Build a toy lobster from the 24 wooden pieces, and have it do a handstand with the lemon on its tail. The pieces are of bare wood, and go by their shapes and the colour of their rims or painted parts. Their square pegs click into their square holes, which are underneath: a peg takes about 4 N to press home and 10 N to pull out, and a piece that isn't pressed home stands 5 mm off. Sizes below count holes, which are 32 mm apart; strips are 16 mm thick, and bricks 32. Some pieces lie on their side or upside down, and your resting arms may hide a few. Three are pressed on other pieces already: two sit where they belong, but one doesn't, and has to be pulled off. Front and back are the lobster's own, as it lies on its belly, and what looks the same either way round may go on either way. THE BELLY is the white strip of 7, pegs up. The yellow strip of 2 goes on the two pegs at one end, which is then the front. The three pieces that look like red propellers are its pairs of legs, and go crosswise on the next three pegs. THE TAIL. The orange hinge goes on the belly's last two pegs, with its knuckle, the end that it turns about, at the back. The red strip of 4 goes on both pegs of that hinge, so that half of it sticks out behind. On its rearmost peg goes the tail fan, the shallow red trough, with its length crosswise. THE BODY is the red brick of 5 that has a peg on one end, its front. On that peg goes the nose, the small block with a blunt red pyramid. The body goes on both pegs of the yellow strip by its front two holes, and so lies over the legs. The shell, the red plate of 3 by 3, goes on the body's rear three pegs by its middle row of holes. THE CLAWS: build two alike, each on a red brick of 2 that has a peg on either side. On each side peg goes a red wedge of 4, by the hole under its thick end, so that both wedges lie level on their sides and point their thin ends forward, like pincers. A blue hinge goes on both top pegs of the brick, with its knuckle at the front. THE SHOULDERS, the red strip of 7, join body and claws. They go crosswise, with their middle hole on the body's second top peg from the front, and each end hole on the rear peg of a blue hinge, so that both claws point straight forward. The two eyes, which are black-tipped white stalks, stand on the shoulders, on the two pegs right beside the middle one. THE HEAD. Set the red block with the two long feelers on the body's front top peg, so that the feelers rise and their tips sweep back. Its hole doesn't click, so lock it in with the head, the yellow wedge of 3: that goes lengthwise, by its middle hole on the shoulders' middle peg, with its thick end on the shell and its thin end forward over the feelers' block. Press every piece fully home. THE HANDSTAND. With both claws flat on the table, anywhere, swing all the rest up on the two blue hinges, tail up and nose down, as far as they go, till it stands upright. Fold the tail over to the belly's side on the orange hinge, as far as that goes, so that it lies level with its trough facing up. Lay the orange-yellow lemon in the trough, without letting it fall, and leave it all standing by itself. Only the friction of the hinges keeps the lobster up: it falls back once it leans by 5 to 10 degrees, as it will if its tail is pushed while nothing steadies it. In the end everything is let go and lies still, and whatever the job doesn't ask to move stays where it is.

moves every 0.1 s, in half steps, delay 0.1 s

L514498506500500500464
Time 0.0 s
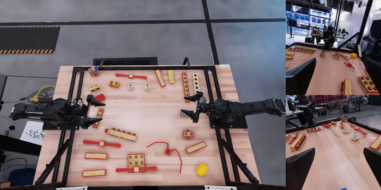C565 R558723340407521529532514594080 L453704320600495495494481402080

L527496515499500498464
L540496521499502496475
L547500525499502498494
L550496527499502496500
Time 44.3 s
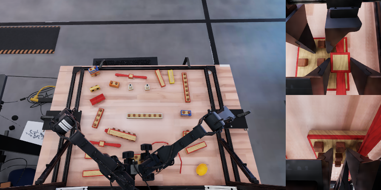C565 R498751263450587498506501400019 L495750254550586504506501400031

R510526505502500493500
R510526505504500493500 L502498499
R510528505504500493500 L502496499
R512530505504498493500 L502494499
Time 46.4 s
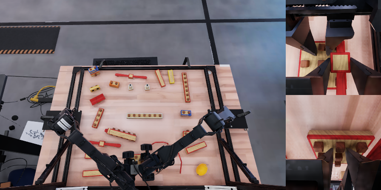C565 R498751263450586498506501400019 L495747254552585503506500400031

R510526505503500495500
R511528507504500493500
R508526506502500493500
R511526507502500493500
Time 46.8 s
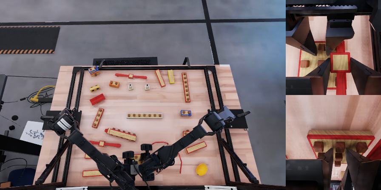C565 R498751263450586498506501400019 L495747253552585503506500400031

R512528507504500493500
R510528505505500494500
R510526505503500495500
R511528507504500493500
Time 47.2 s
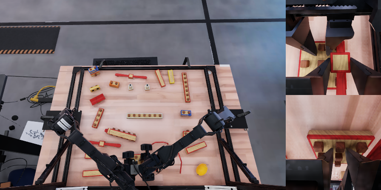C565 R498751263450586498506501400019 L495747253552585503506500400031

R511526507504500493500
R510526505502500493500
R510528505502500493500
R508526506505500494500
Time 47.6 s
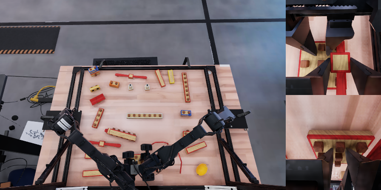C565 R498751263450586498506501400019 L495747253552585503506500400031

R505510503501500498500
R500494500499500502500
R500490500499500502500
R500486500499500502500
R514468506498502501500
R530452510496506499500
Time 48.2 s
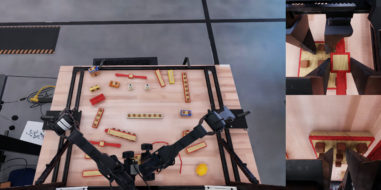C565 R499750263450587498506501400019 L495747254552585503506500400031

R542446527489518499500
R550452541482528497500
R535472540484526496500
R520488532487522498500
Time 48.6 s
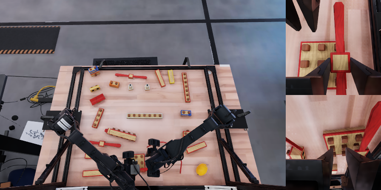C565 R506740268450586498493493401019 L495747254552585503506500400031

R514496527489518497500
R514496525489516497500
R512496526489516499500
R511498524491518499500
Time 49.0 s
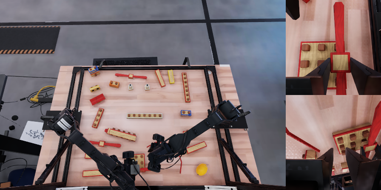C565 R509738274450587498480486403019 L495747254552585503506500400031

R509498524491518499500
R508496520491514499500
R510498518493512498500
R509498516493510498500
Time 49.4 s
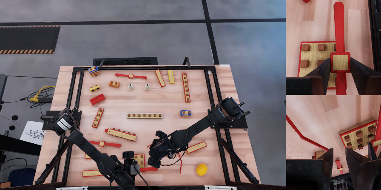C565 R511737278451587498469481407019 L495747254552585503506500400031

R507498517493510498500
R507500517494510500500
R506498513494508500500
R505500511496508499500
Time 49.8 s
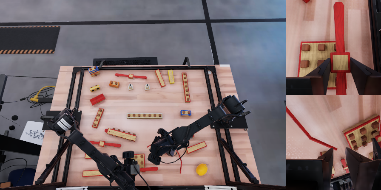C565 R512737281451587498463477410019 L495747254552585503506500400031

R505498511496508499500
R505500511496506499500
R505500509496506499500
R505500509498506499500
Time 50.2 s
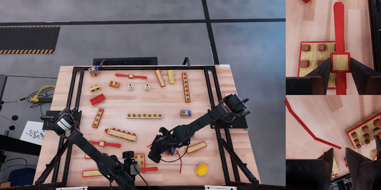C565 R513736283451587498459474413019 L495747254552585503506500400031

R505498509498506499500
R502500506
R502500506498504501513
R504500507496504499514
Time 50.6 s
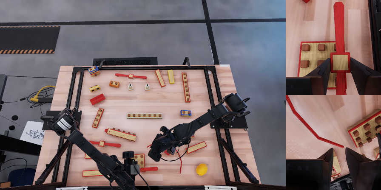C565 R514736284451587498456473414021 L495747254552585503506500400031

R505500509496506499509
R505500511498506499500
R505498511498506499500
R504498507498506499500
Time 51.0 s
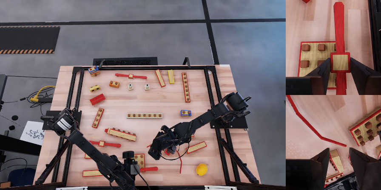C565 R515736286451587498453471417032 L495747254552585503506500400031

R502502506
R501502502
hold
hold
